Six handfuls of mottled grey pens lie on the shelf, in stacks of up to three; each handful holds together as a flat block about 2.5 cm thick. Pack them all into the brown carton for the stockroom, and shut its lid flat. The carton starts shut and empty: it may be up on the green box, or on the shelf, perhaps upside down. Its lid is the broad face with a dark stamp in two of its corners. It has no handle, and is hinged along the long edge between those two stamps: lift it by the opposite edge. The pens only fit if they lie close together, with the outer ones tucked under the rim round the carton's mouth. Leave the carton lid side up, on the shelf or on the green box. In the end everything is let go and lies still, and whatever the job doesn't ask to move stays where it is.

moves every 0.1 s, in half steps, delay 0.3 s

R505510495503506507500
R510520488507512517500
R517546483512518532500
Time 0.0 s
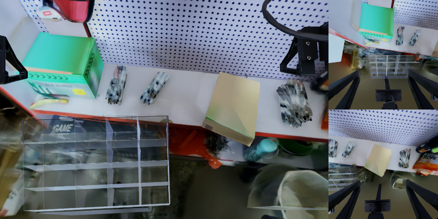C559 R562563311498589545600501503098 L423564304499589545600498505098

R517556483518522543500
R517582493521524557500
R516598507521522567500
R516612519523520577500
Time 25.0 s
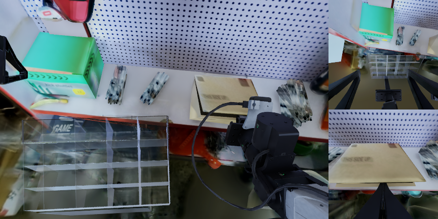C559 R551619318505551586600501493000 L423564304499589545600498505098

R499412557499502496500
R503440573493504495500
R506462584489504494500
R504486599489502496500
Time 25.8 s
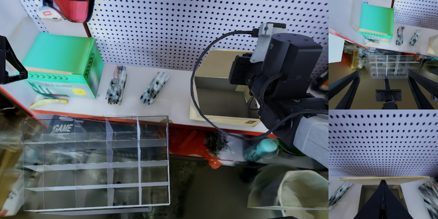C559 R549587346506538592600502493000 L423564304499589545600498505098

R502518553
R503518526
R502516512
R502514502
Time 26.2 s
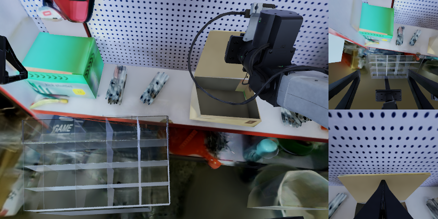C559 R549587362507538592600501492000 L423564304499589545600498505098

R504516499
R504518497
R504520497
R504520497
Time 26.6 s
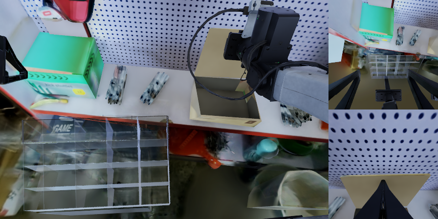C559 R549587364506536593600501493000 L423564304499589545600498505098

R503518495
R501516496
R501512496
R501512496
R499512496
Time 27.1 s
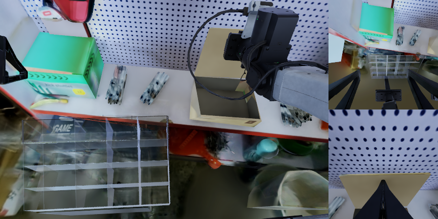C559 R550588365506537593600501493000 L423564304499589545600498505098

R499512496
R499510496
R499508496
R499506496
R500506498
R500504498
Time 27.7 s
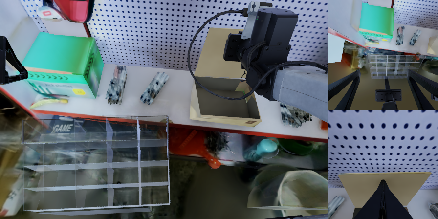C559 R550589365506538592600501493000 L423564304499589545600498505098

hold
hold
hold
hold
hold
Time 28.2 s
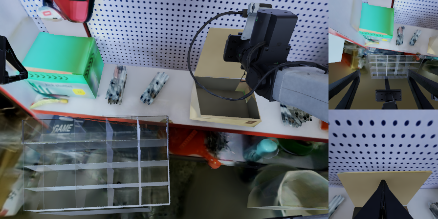C559 R550589364506539592600501493000 L423564304499589545600498505098

hold
R498498468
R496500436
R534500412482502503500
R577484410471504506500
R621488428450504507514
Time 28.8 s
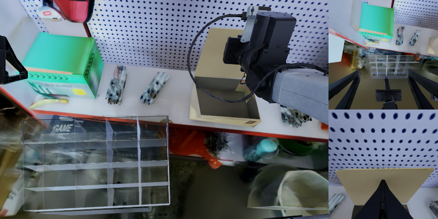C559 R550592362506541591600500493000 L423564304499589545600498505098

R641514437432502509507
R630530443421496511519
R614552438415490514513
R589562434418488517529
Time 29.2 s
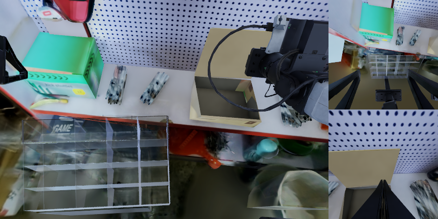C559 R566592350511555583599501486006 L423564304499589545600498505098

R573556431426488516520
R557540436434490516530
R556528443441490513520
R550540450449492512522
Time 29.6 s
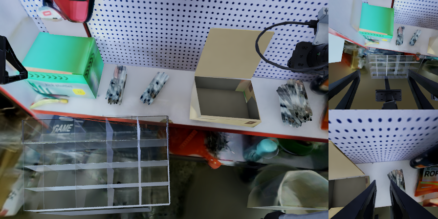C559 R590596345511581558598500482036 L423564304499589545600498505098

R541560449455494510512
R519568458467494508507
R503562471478494504500
R497532484490496502500
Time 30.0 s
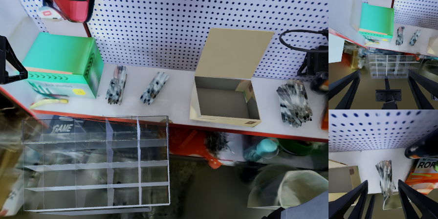C559 R603602340505593535599501484068 L423564304499589545600498505098

R496514491
hold
hold
hold
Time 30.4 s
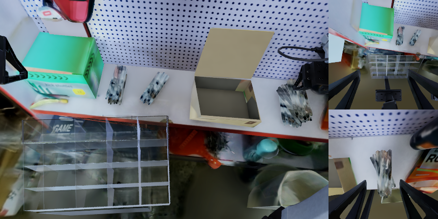C559 R604611335501597525599502485072 L423564304499589545600498505098

hold
R502528498
R502556498
R502572498498498498500
R504572501
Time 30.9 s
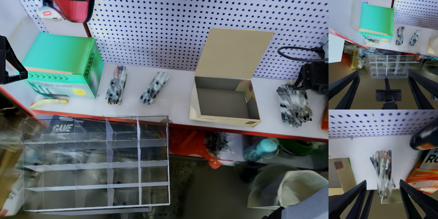C559 R604612336502597525599502486072 L423564304499589545600498505098

R508544509
R508518511506498497500
R508502511506500497495
R505500505504500499495
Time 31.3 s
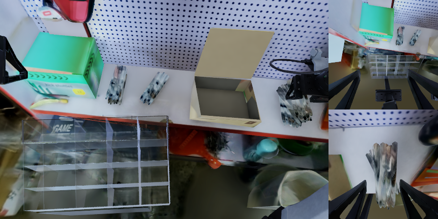C559 R603622334500598522599503486072 L423564304499589545600498505098

R502502502502500500494
hold
hold
hold
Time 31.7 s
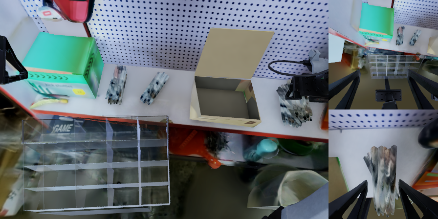C559 R604623335502597524599501487067 L423564304499589545600498505098

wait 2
R498498500500500500495
R498498500500500500495
R498498500500500500492
R498498500500500500492
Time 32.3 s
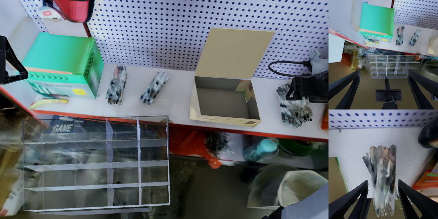C559 R604623335502597524599501487063 L423564304499589545600498505098

R498498500500500500492
R498498500500500500492
R498498500500500500492
R500498500500500500492
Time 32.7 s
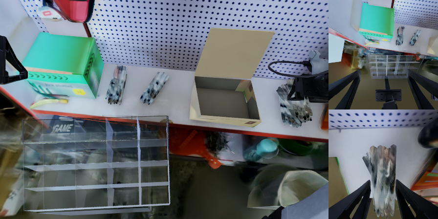C559 R604623335502597524599501487053 L423564304499589545600498505098

R500500500500500500492
R500498500500500500492
R500498500500500500492
R500498500500500500492
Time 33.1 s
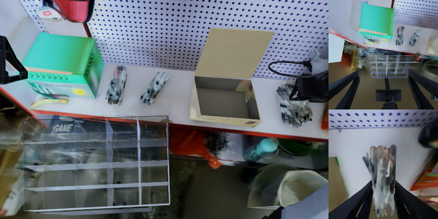C559 R604623335502597524599501487040 L423564304499589545600498505098

R500498500500500500495
R500498500500500500495
R500498500500500500506
hold
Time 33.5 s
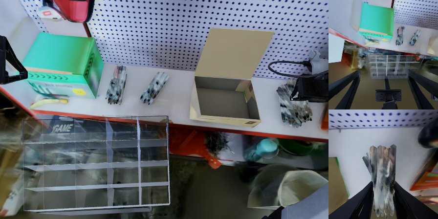C559 R604623335502597524599501487039 L423564304499589545600498505098

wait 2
R500470500
R500442500
R480408500504484497500
R457384500509466492500
R423404490514440487500
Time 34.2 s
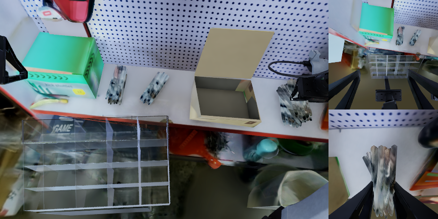C559 R604623335501597523599502487039 L423564304499589545600498505098

R392428488517420485500
R376464489517408485500
R377488493517402483500
R383494508521400482500
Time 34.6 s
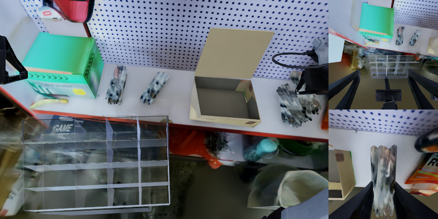C559 R598611333501597525600498503039 L423564304499589545600498505098

R387490515525400481500
R387486525529400482500
R387488529529400482500
R390492533527402483500
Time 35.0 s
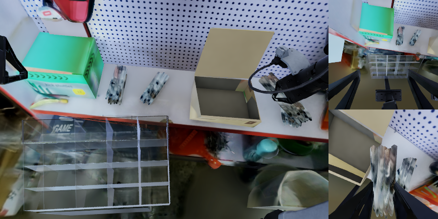C559 R578610329494596527587492548039 L423564304499589545600498505098

R391494535528404485500
R404494532526414487500
R414496528522424490500
R435498522519440492500
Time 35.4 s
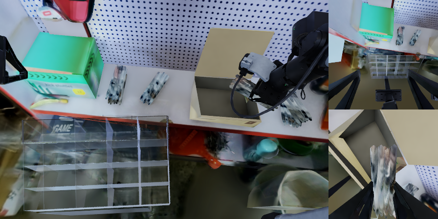C559 R560611331487594530553481583039 L423564304499589545600498505098

R449502520513454493500
R468504516510470498500
R480504514506482501500
R488500512506490501500
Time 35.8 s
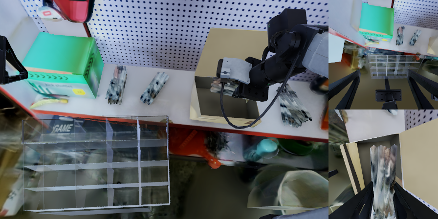C559 R548611334481593532519471594039 L423564304499589545600498505098

R488498512505494503500
R490498512505496503500
R490498512505496503500
R490498510505496503500
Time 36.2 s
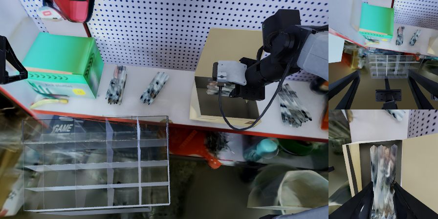C559 R546611335480593532511470595039 L423564304499589545600498505098

R491498508
R495498505
hold
hold
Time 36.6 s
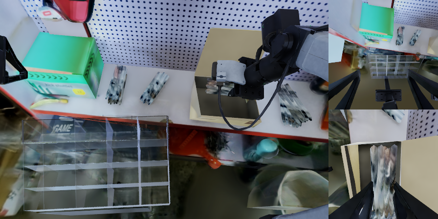C559 R545611336479592533509468594039 L423564304499589545600498505098

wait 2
R501522506
R498544513
R500566520
R500580522
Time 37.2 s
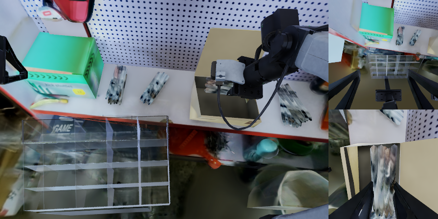C559 R545611336478591534509467594039 L423564304499589545600498505098

R501576526
R504568530
R503554528
R502544524
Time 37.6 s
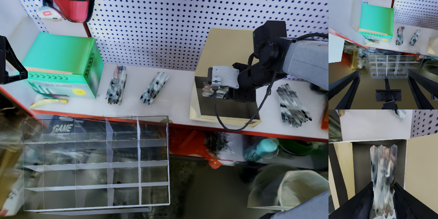C559 R545623339478592532509469595039 L423564304499589545600498505098

R503538518
R503536514
R503526506
R502518500
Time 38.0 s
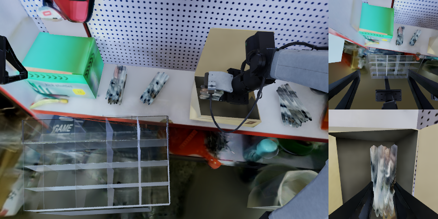C559 R545630343478592533509468594039 L423564304499589545600498505098

R503510495498500500514
R503508493498500500508
R503508493
R503508495
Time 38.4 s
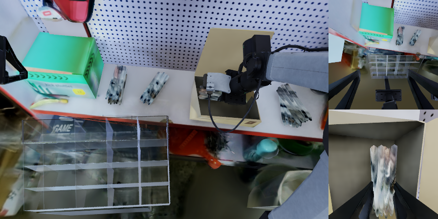C559 R545633345478591534509467594041 L423564304499589545600498505098

R505508493
R505508493
R503506493
R500506492
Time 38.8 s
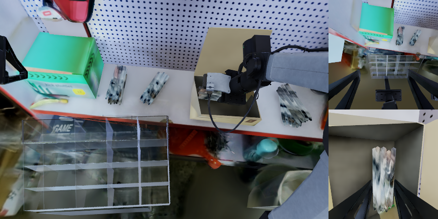C559 R545633345477591534508467594047 L423564304499589545600498505098

R501504494
R503504493
R503504493
R501504494
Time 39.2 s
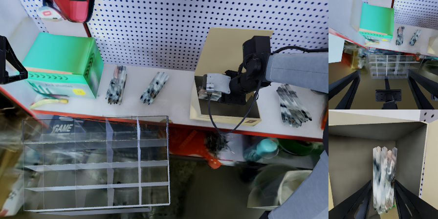C559 R545633345477591534508467594047 L423564304499589545600498505098

R501504494
R501504494
R501502496
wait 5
R500474490
R499446484
R497398474
R497350472
R534338484504520501500
R566352485501540506500
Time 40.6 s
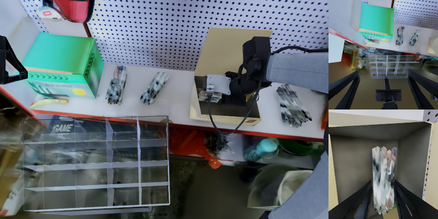C559 R545632341477593530508472596047 L423564304499589545600498505098

R607410484492566510500
R633456481483584515500
R640476486481594518500
R642476498483596517500
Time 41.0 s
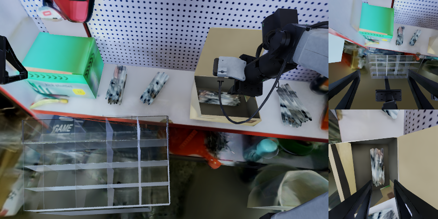C559 R552611339480592533522471593047 L423564304499589545600498505098

R641480504485598517512
R641484504483598517512
R640484500483598515516
R640482500483598515510
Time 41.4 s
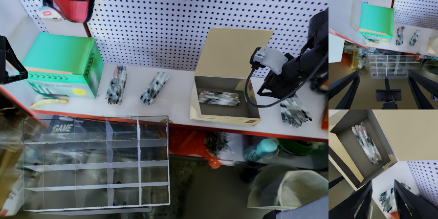C559 R573610336486594530560484579050 L423564304499589545600498505098

R614506499486582513510
R587530498490566510505
R544544498493542505500
R524542508498524500500
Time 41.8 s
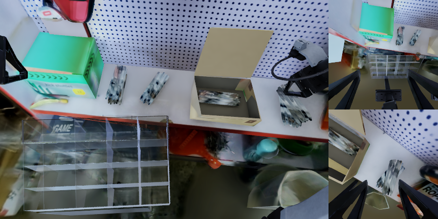C559 R596610336491596526590497543069 L423564304499589545600498505098

R513522514506514497500
R514506518507508495500
R516496521509506492500
R516492521509504492500
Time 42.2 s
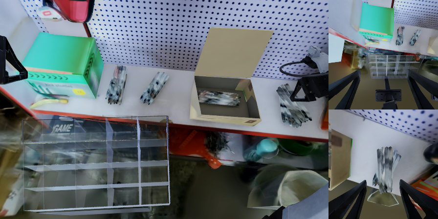C559 R603618333490597521597505523072 L423564304499589545600498505098

R514492520507504493500
R513492516507504495500
R511492514505504495500
R508492513506502497500
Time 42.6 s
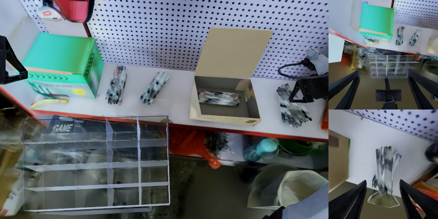C559 R603619333491597521598504521072 L423564304499589545600498505098

R506494509
R503494507
R501494504
R501494504
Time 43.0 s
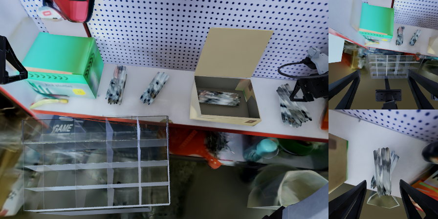C559 R604619334493597523598503520072 L423564304499589545600498505098

R500496502
R500496502
hold
hold
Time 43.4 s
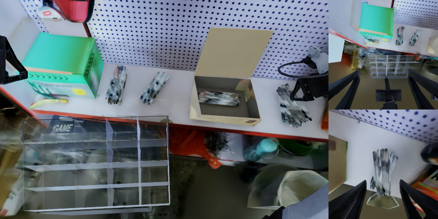C559 R605619335493597524598502519072 L423564304499589545600498505098

R498516500
R496534499500496500500
R496554499
R491570494496494501500
R491568496496492501500
R493558497498492500500
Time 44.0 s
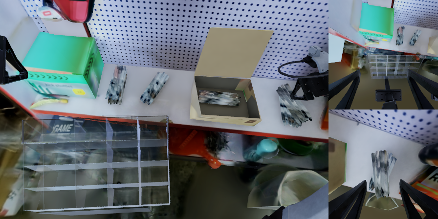C559 R605619335494597525598501519072 L423564304499589545600498505098

R494538499500492500500
R493524497500494500500
R493516495500494500495
R491516494498494502495
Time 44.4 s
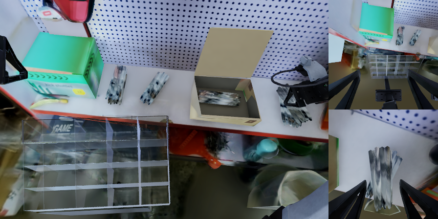C559 R605627335493597524598502520072 L423564304499589545600498505098

R490516490496494503494
R490516490496494503500
R490514492496496503500
R493510495
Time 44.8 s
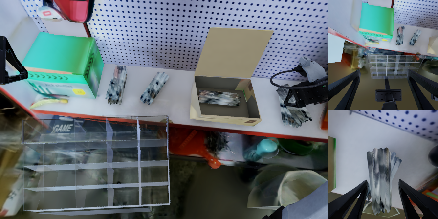C559 R605628336494597525598500521067 L423564304499589545600498505098

R496504499
R496504499
R496502501500500502495
R498502500500500502495
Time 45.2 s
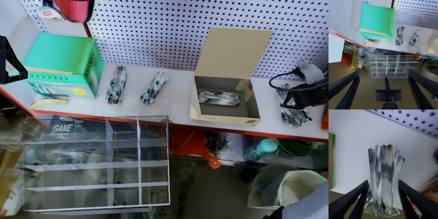C559 R604630335493597523597501523065 L423564304499589545600498505098

R498500502500500500492
R500500500500500500492
R500498500500500500492
R500498500500500500492
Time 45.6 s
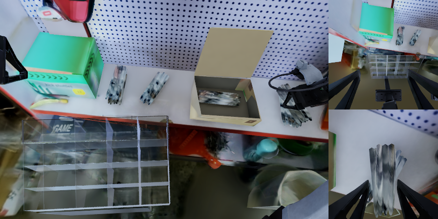C559 R604630334493597523597502523060 L423564304499589545600498505098

R502498500500500500492
R502498500500500500492
R502498500500500500492
R502498502500500500492
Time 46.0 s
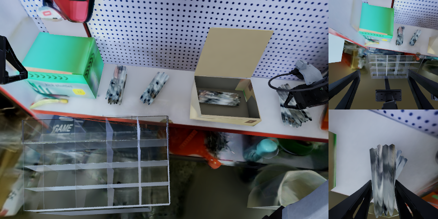C559 R604630334492597523597502523048 L423564304499589545600498505098

R502498500500500500492
R500498500500500500492
R502498500500500500495
R502498500500500500495
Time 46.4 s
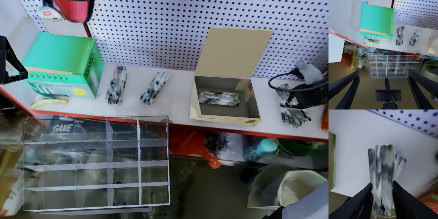C559 R604630335493597524597502523039 L423564304499589545600498505098

R502498500500500500506
hold
hold
hold
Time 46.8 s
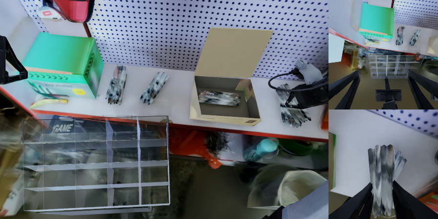C559 R604630335493597524597502523039 L423564304499589545600498505098

R500470502
R500442502
R498396500
R494360499502496498500
R444374484502470500500
R395396471500444500500
R348436459498420502500
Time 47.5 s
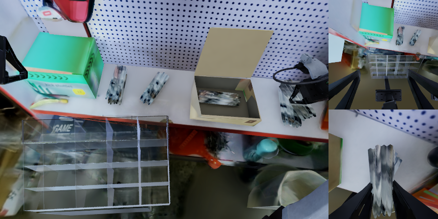C559 R605621336492597523597502524039 L423564304499589545600498505098

R327466459497406505500
R331488465497402505500
R340494473498402502500
R349496488502404502500
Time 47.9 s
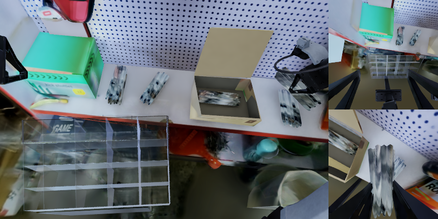C559 R591610335487597520587502549039 L423564304499589545600498505098

R354494493505406503500
R373496495503416504500
R392500498501426504500
R423502500501444504500
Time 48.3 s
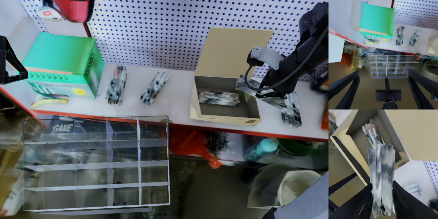C559 R564611333478597508552505585039 L423564304499589545600498505098

R443502499498458502500
R468498494498476502500
R482492493498488502500
R492492491
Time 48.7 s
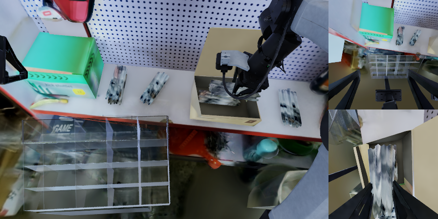C559 R547612334476597500517504598039 L423564304499589545600498505098

R494494491
R495494493
R495494493
R495494495
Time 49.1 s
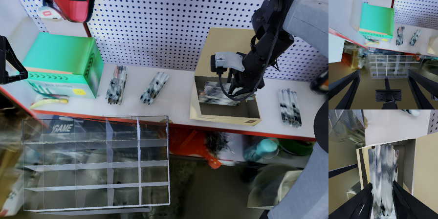C559 R545612334475597498510504599039 L423564304499589545600498505098

R495494495
R497494496
R498496498
R498496500
